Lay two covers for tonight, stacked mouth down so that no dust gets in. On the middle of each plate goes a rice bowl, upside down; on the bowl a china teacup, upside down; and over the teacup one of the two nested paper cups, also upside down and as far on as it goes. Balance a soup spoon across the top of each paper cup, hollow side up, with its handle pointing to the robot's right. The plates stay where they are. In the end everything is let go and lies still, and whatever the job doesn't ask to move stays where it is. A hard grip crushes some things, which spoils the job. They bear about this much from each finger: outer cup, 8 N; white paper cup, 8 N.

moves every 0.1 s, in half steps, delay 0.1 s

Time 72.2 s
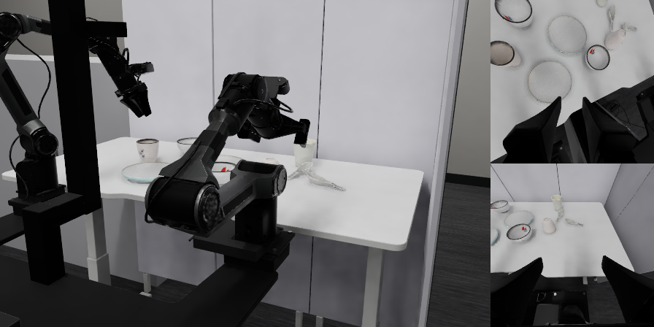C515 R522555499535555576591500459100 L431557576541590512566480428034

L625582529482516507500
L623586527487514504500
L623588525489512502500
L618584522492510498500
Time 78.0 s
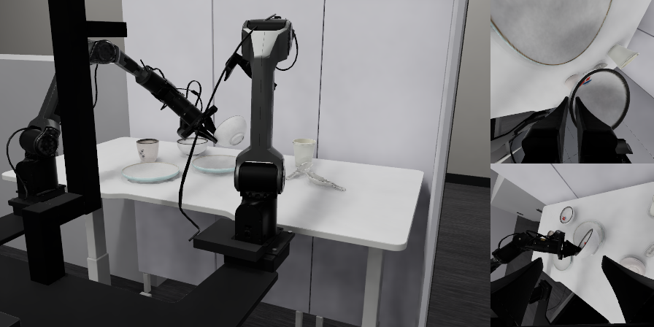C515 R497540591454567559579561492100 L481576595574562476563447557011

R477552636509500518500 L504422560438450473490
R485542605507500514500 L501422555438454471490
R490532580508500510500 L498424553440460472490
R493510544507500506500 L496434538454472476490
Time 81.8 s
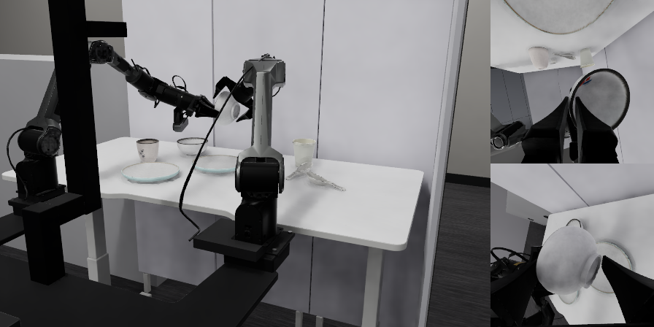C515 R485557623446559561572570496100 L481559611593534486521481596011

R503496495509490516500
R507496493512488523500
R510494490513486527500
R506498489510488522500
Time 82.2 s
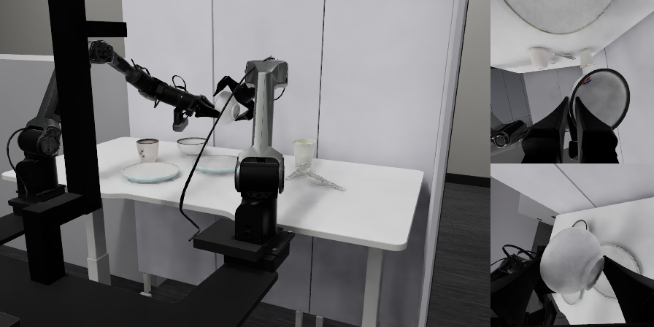C515 R485555623439549562565576504100 L481559611593534486521481596011

R502500488507488518500
R500504488502492509500
R500506490499494504500
R500506490
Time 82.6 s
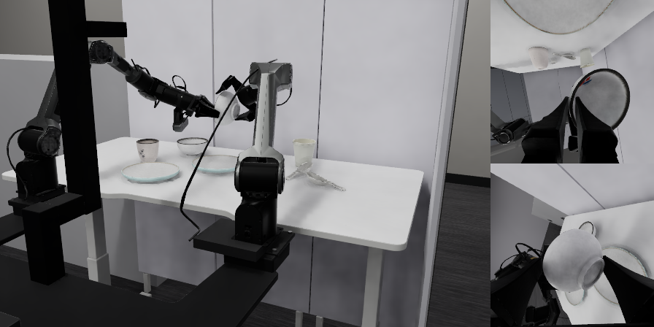C515 R486554623433541562558581511100 L481559611593534486521481596011

R500506490
R502506492496498501470
R502504492498498502470
R499502494498498502475
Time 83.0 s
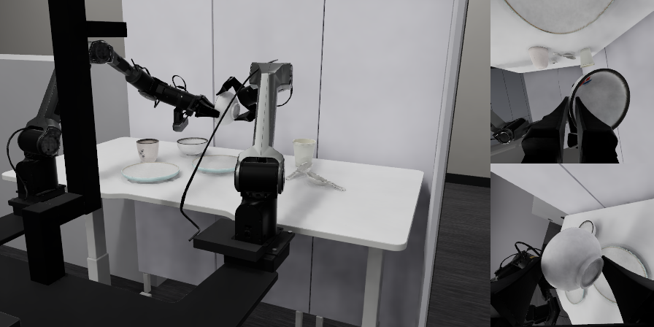C515 R486555623432541561558581511096 L481559611593534486521481596011

R499502496498498502475
R501502496498498502475
R501500496
hold
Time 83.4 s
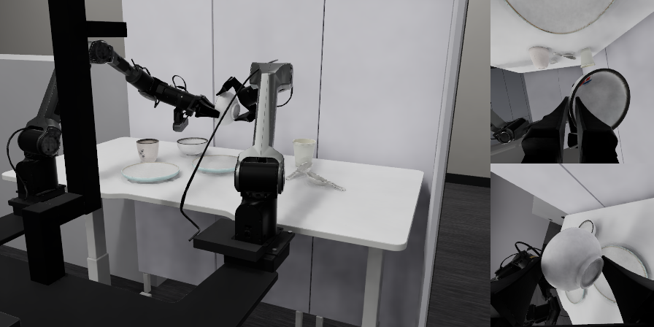C515 R486555623432541561558581510096 L481559611593534486522481596011

hold
hold
L497502504
hold
L497502504
hold
L499502504
L499502504
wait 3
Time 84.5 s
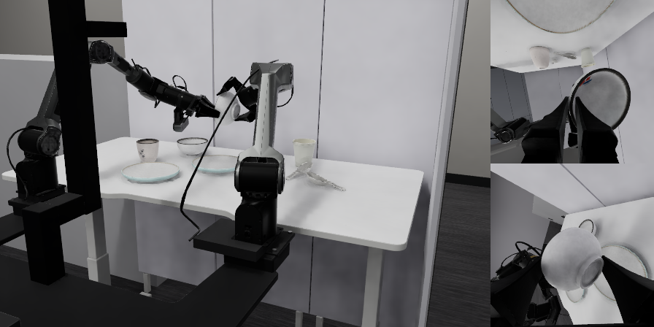C515 R486555622431541560557581510096 L481559610593534485522481596011

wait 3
L498500502500498500530
L500500502500498500530
L500502500500498502523
R503494507505502497490 L504508491495502503505
R503492507507504497490 L504508489495502503500
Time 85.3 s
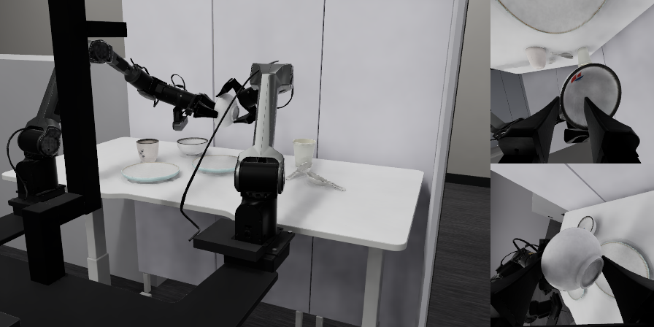C515 R486556621430542558556582509096 L480558612594533488520478596039

R503492507505504497490 L502506488
R503492505 L502506490
R499490504 L495504493
R500490502 L489502494
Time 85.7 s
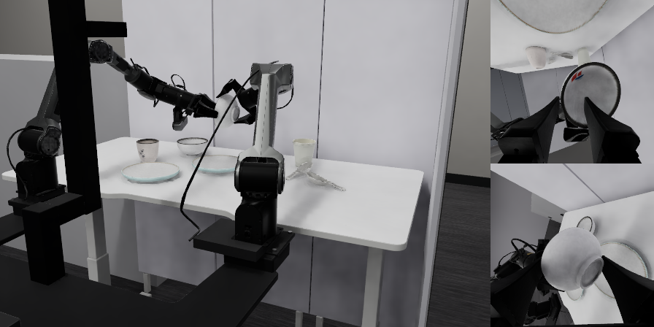C515 R486557622431542559557582509096 L480558612594533488520479596039

R494494501511496488490 L468494498
R490500500515490478490 L449486502
R484510499522482460490 L436486512510504502500
R480518500527476446490 L435490518518506504500
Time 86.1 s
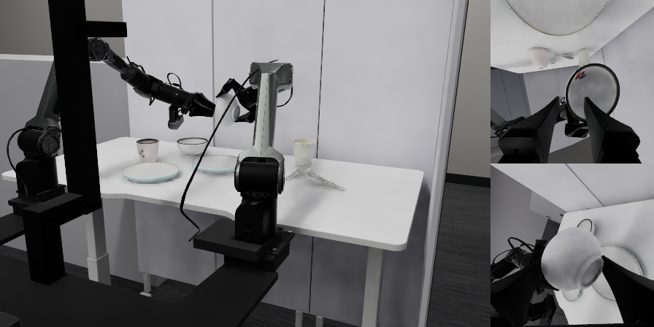C515 R486557622432544559563577515096 L476557612593534488520479596039

R477518502533470435490 L452506525539508508500
R479518502536466432490 L467520530557512510500
R483524503536464432490 L475532542573514515500
R485526503534464431490 L477536554580514516500
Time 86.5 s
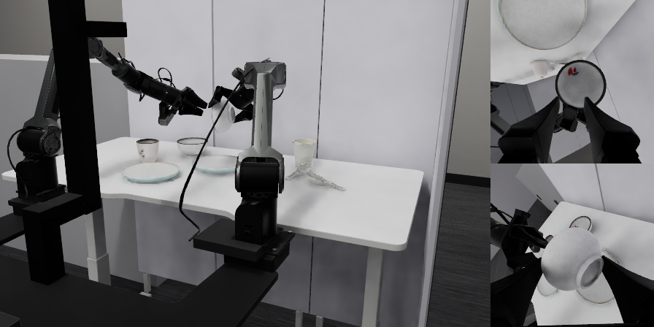C515 R481561621439556555579548539096 L468557617592540493524461589039

R491532504532464431490 L470538567584512519500
R495534505532464431490 L464542578583512521500
R497538504530462431490 L454550587580512526493
R501538504528460430490 L449554590580512530493
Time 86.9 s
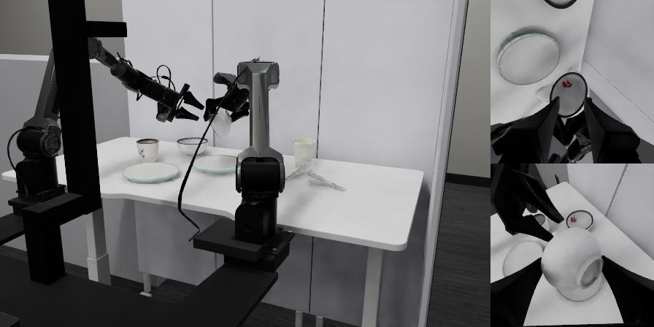C515 R478566620449568553577509563096 L464563626587549506535429561038

R504538503526460430490 L443554590579514532495
R505540503526458430490 L441552590578514536500
R505542503524456431490 L437546587578516538500
R506544499522456431490 L436542585576518540500
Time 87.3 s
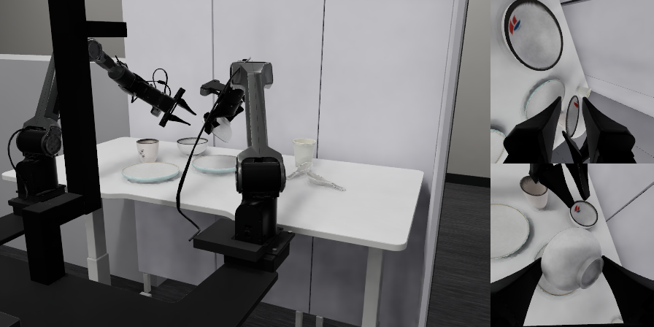C515 R477572619463577552555473579096 L455571639579557523552418525033

R507550495518454432490 L437538577573522543500
R508556491514452431490 L438538573572524547500
R509558487509452435490 L444542564567526550500
R509562486506454438490 L447546561565528552500
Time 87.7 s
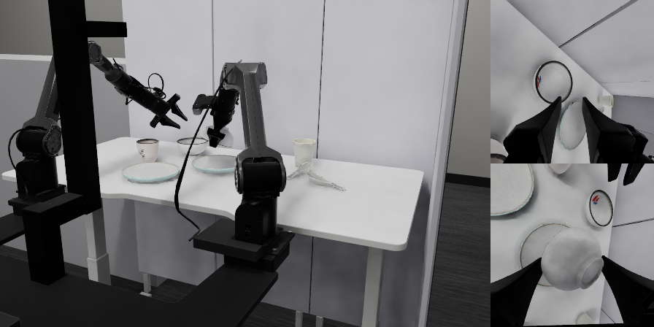C515 R477580616478583551517452586096 L445576650569561538570430486033

R508554489504464452490 L457556552559530553500
R510544492501472464490 L464562546555530552500
R508528500502484480490 L475556532540524543500
R507516504502494490490 L485546524530520535500
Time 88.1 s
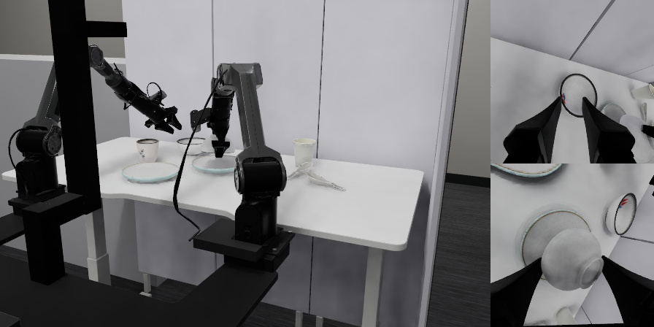C515 R477588613488587548486450586096 L439585658559565547580459456033

R505510505 L491528514516510520500
R503510505 L496516509510506510500
R503510505 L501510504505504505500
R503510505 L502510502
